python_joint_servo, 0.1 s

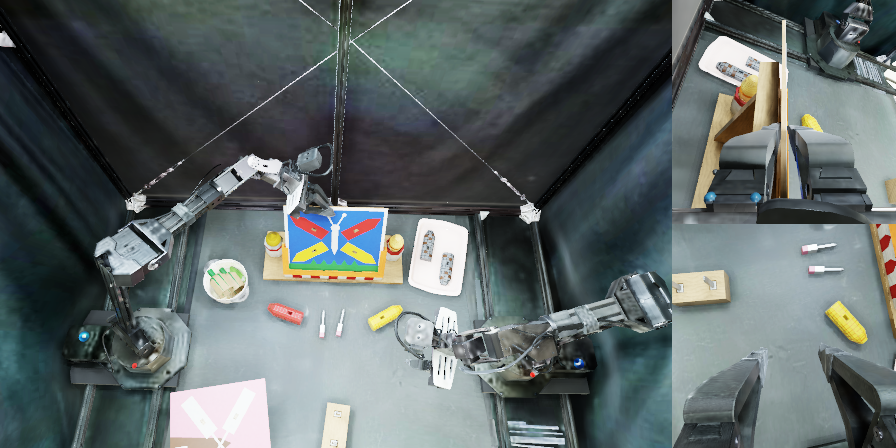R joints 16 -32 31 -17 60 31, -34 -165 253, 10 55 -83, 98 -17 0, 39. L joints 51 16 -7 -63 63 59, 290 11 260, -22 -84 -49, -91 1 41, 4. Camera -217 18 1244, 43 -2 -90, 2 -100 3
right.servo_j([0.276, -0.561, 0.546, -0.292, 1.041, 0.545])
right.gripper.move(0.039)
left.servo_j([0.895, 0.271, -0.126, -1.095, 1.104, 1.024])
left.gripper.move(0.004)

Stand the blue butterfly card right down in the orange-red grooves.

right.servo_j([0.276, -0.552, 0.547, -0.294, 1.039, 0.552])
right.gripper.move(0.040)
left.servo_j([0.894, 0.272, -0.126, -1.096, 1.104, 1.024])
left.gripper.move(0.038)
